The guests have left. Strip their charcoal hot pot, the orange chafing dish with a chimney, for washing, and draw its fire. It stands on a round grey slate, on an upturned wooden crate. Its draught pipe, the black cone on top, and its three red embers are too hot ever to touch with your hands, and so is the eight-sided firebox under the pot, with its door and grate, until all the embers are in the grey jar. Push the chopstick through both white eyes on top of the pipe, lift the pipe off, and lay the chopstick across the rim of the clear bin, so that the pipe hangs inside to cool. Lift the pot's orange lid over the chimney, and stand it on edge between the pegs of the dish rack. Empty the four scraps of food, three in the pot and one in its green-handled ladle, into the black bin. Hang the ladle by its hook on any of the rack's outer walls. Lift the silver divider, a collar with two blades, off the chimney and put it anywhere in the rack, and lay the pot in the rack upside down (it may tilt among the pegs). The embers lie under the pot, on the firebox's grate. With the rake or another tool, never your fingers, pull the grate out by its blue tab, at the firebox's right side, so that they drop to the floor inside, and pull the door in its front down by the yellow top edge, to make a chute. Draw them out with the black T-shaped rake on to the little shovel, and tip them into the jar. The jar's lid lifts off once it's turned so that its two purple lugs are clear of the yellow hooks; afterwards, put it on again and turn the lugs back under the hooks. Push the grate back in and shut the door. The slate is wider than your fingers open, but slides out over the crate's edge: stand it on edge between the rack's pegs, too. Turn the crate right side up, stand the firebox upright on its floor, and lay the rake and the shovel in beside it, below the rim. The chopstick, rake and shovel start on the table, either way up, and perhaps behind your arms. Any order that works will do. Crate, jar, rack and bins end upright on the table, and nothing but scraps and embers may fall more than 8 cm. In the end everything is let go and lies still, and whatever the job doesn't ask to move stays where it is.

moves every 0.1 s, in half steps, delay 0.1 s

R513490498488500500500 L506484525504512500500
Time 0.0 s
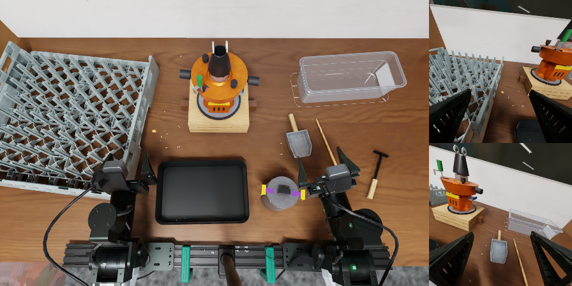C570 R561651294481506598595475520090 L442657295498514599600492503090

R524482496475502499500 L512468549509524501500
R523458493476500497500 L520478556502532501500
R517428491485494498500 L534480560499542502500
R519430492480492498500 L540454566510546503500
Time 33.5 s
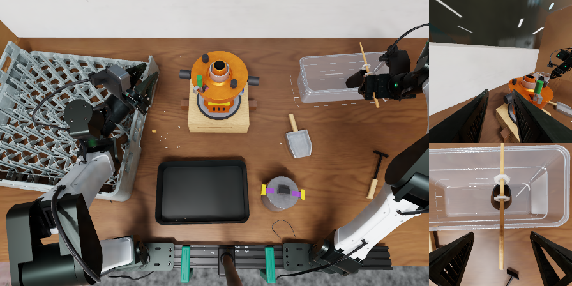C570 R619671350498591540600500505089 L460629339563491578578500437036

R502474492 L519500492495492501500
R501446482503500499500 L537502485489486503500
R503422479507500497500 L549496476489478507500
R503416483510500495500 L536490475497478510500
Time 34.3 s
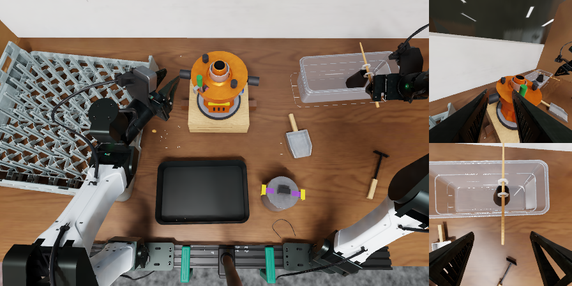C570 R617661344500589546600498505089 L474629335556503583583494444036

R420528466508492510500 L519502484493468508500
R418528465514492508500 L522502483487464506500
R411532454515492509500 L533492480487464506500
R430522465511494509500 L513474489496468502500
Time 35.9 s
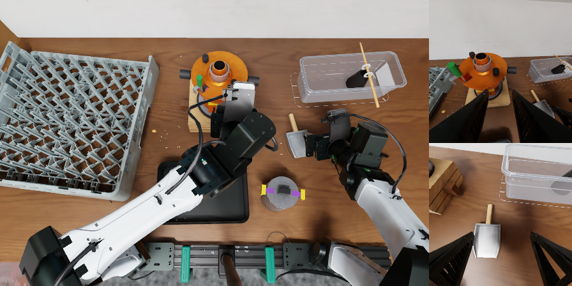C570 R573677318486566574598498520089 L511634321512543590599497489036

R466532468502504504500 L487510529500486500500
R474528470 L485506528500488500500
R479526473501504503500 L487504525502490501500
R483522478 L491504523502492501500
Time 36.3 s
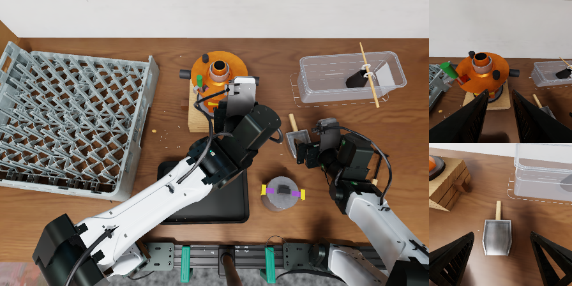C570 R568679315484563576598499521089 L511636325508543590600496494036

R485522479 L490504520501492503500
R490518482 L486504508500492504500
R495516485499502502500 L482502499500494507500
R498516487 L479502492501494510500
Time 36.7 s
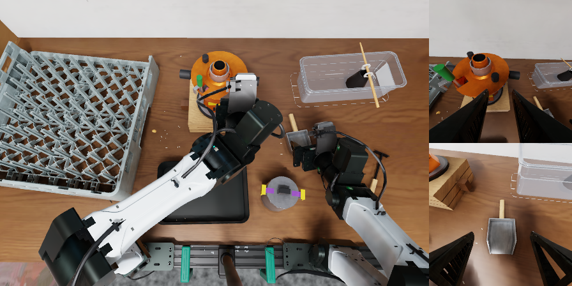C570 R566680313484562577598499521089 L512636327507543590600495495036

R498516487 L479502492501494510500
R499516486 L478502494502494508500
R498516487 L478502494500494507500
R501512491 L480502495500496507500
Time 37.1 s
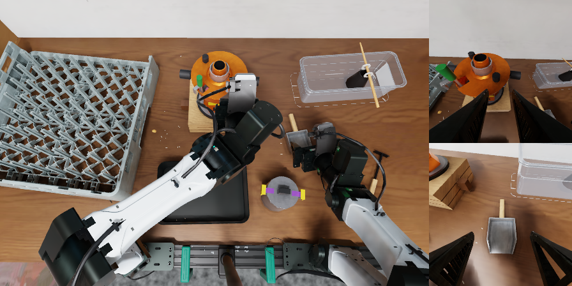C570 R566681312484562577598499521089 L511636327506543590600496495036

R500506496 L480502495500496507500
R499504497 L481502493500496507500
L483502494500496507500
L485500493
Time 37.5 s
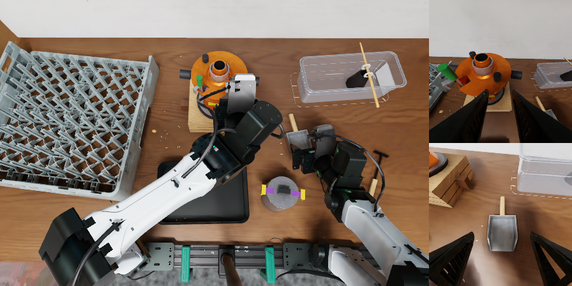C570 R566682312484562577598500521089 L511637327504544590600497496036

L490500497
L495500497
hold
hold
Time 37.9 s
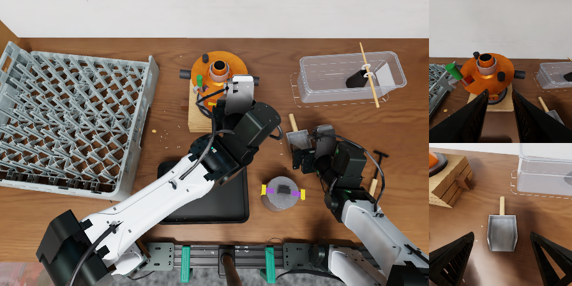C570 R566682312484562577598500520089 L509636326503543590600499498036

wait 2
L501508522
L502516539
L505520550
L509528540
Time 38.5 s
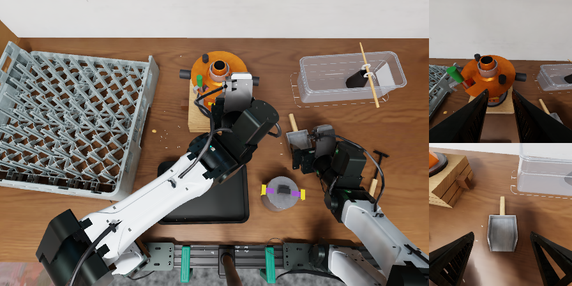C570 R566682312484562577598500520089 L508636328502542591600499498036

L515526537497506501500
L518516536499506497500
L515518537
L514520534
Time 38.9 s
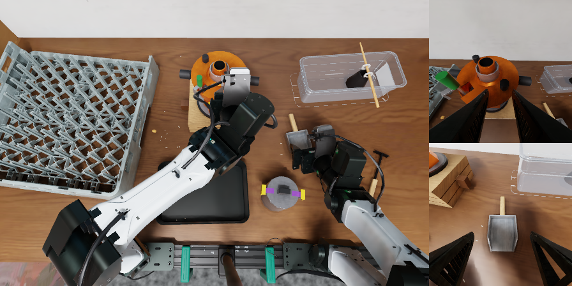C570 R566682312484562577598500520089 L507639333502542591600500498036

L518514532
L518508532
L517506534
L517504534
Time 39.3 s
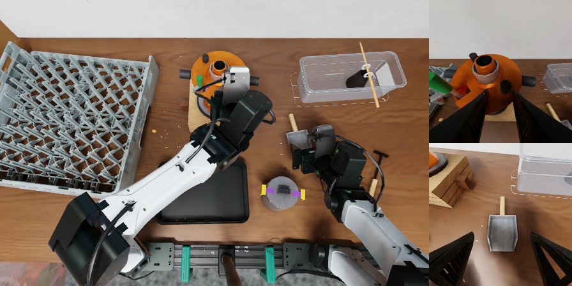C570 R566682312484562577598500520089 L507642335501543590600501498036

L517502529
L519500523
L518498520
L516498519500504496500
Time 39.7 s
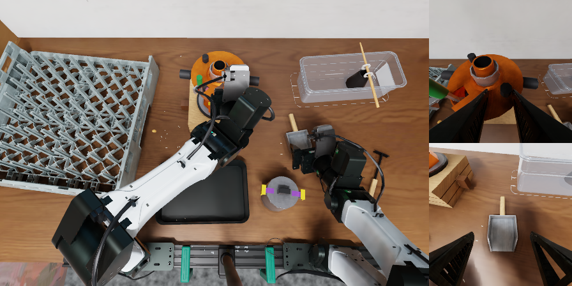C570 R566682312484562577598500520089 L507642337501544590600501498036

L516498519
L512502514
L509502508
L504500505
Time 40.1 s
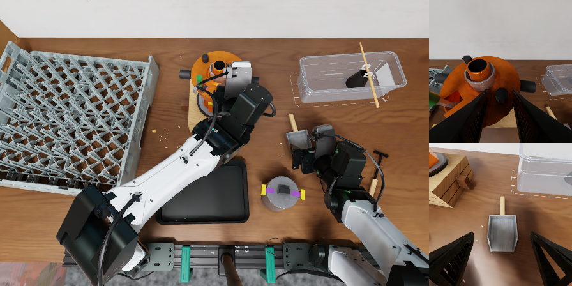C570 R566682312484562577598500520089 L509642339503543590600500496036

hold
hold
hold
hold
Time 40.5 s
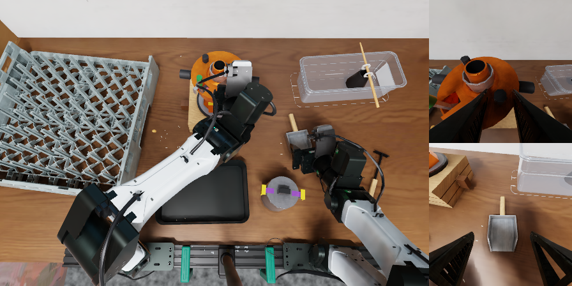C570 R566682312484562577598500520089 L510642339504543590600499496036

hold
L500500500500498500464
L500500500500498500464
L498500499500498500483
L498500499500498500483
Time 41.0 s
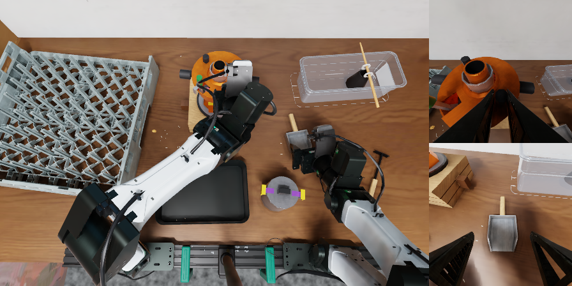C570 R566682312484562577598500520089 L510642339504543590600499496017

L499500497500498500483
L494464494
L491426492503498499490
L489384491505500496490
L486346492510500492490
L457368486517490483490
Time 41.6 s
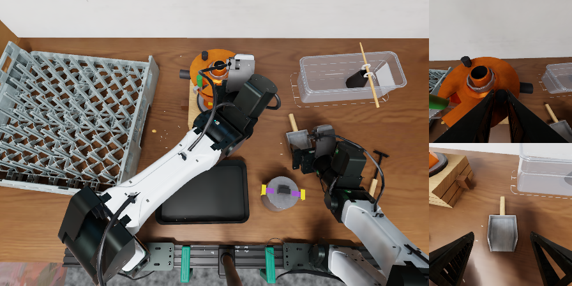C570 R566682312484562577598500520089 L509636339502548588600503496017

L428404480523480474490
L416448477519474476490
L406486474515472479490
L404502473515472479490
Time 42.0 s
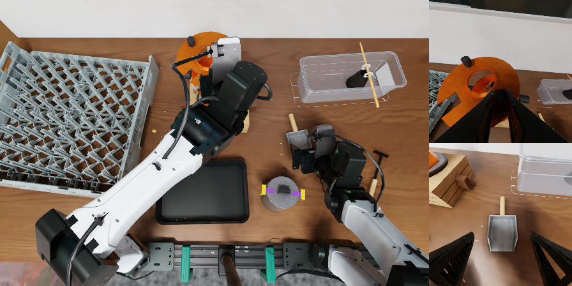C570 R566682312484562577598500520089 L501622337500539592600492503017

L403502472515474479490
L399492470518472478490
L398492467519472476490
L403494467518474478490
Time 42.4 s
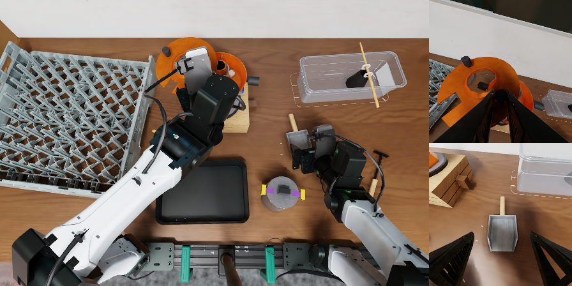C570 R566682312484562577598500520089 L488624335492533594597481515017

L403498467516474477490
L403502467516474477490
L409504469516476477490
L409504469517476475490
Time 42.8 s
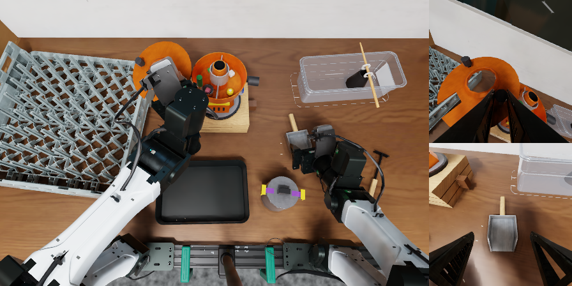C570 R566682312484562577598500520089 L474624332483526595591468525017

L407506468517478475490
L418506469514480476490
L420508471514482476490
L421508472517482475490
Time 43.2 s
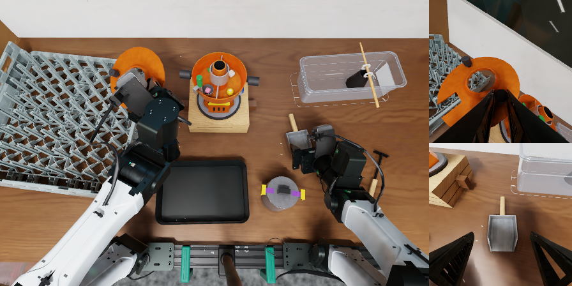C570 R566682312484562577598500520089 L459625328473521594583455534017

L426512472514484476490
L427510470514484476490
L424510471517484475490
L428510473516484477490
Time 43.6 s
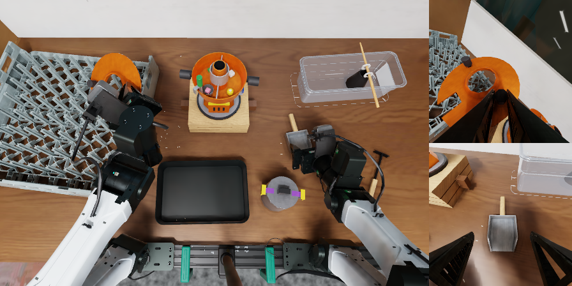C570 R566682312484562577598500520089 L445626325464517592572443539017

L428512473516484477490
L428512473517484475490
L430512472517486475490
L430510472517486475490
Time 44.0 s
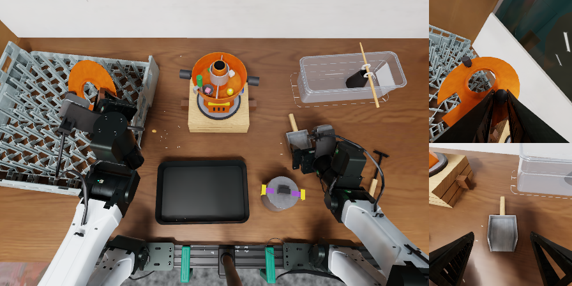C570 R566682312484562577598500520089 L431626322453515587560433543017

L429510474517486475490
L434512477517488475490
L436516478517488475490
L433520479517488475490
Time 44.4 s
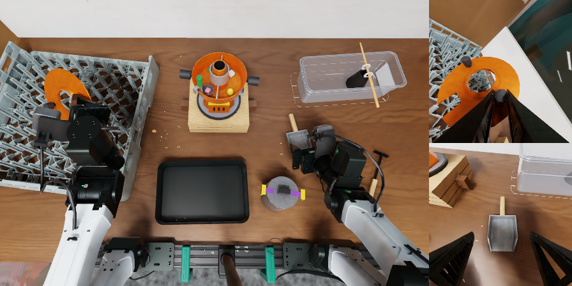C570 R566682312484562577598500520089 L417627318444514581546423545017

L437520481516488477490
L436514483517488475490
L434510486519488476490
L434502489521488477490
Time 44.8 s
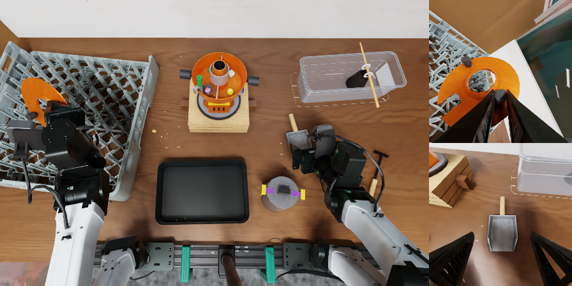C570 R566682312484562577598500520089 L403628315436514575531415543017

L434498489521488477490
L433492488523488477490
L434484489525488478490
L434482489527488479490
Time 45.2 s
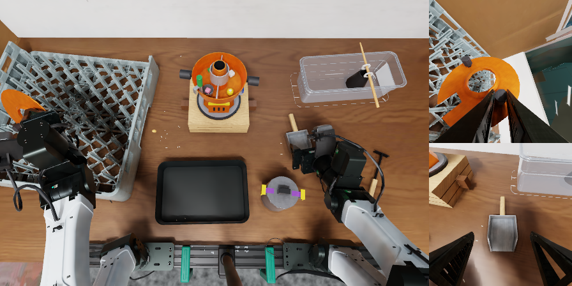C570 R566682312484562577598500520089 L389632311429518568515410540017

L432482489527488479490
L434484489524488479490
L434484489524486479490
L432486489524486479490
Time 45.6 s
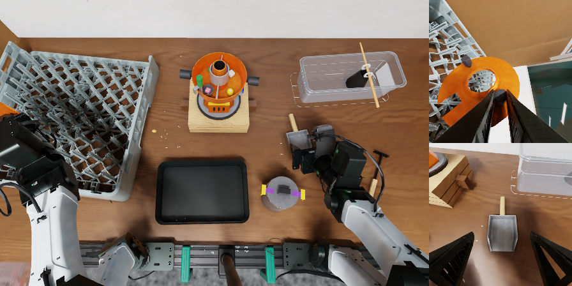C570 R566682312484562577598500520089 L376632308423521560500405533017

L433492488522486478490
L431492487522486478490
L429490486524484479490
L433486488523484481490
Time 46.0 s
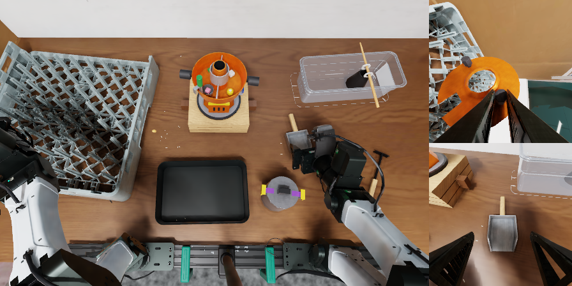C570 R566682312484562577598500520089 L363633305419526553485404524017

L456508492518490485490
L476524497515496490490
L488534500511500493490
L495540497509500493490
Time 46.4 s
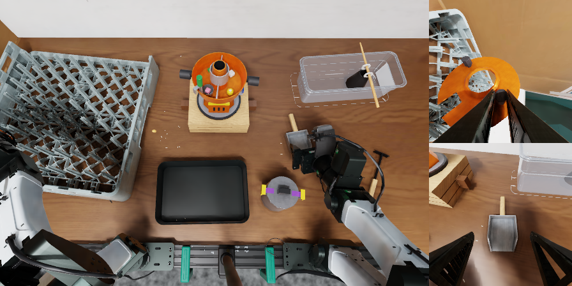C570 R566682312484562577598500520089 L354635303417527548477404515017

L500548496502500492490
L503546495501502494490
L503538495501502494490
L506528494
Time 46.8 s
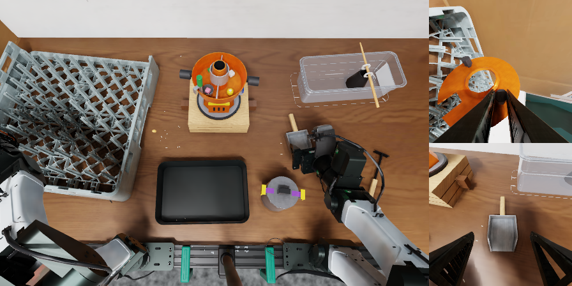C570 R566682312484562577598500520089 L352640303417528548475404513017

L504508498503502499490
L503492502502504504490
L503494502
L503496502
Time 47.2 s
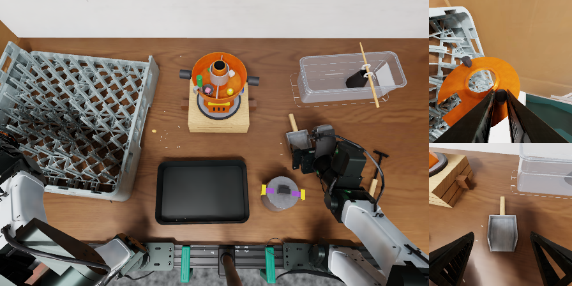C570 R566682312484562577598500520089 L352640303417528548475404512017

L503496502
L503496502
L504496500
L504496500
L503498499
L504500498
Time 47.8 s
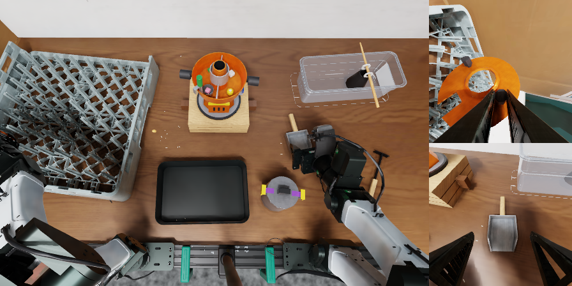C570 R566682312484562577598500520089 L352640303417527549475404512017

L504500498
L504502498
L504500498
L504500498
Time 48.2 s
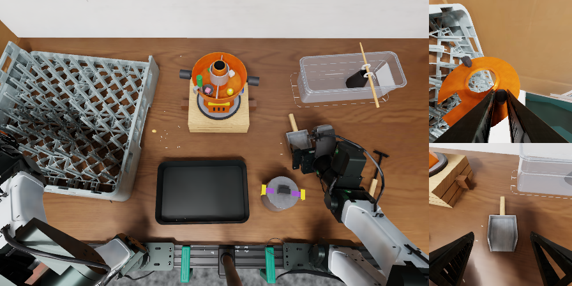C570 R566682312484562577598500520089 L352640303417527549475404512017

L503496499
L501496498
L501494498
L501494498
L501494498
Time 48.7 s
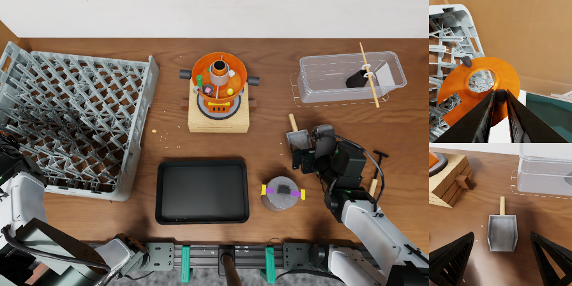C570 R566682312484562577598500520089 L352640303417528549475404513017

hold
hold
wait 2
L500532500
L498562499
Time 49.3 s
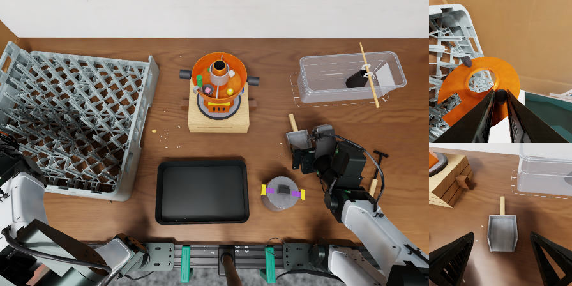C570 R566682312484562577598500520089 L352640303417526549476404512017

L498562499
L497582501492500493490
L495580501494500494490
L495580501494498494490
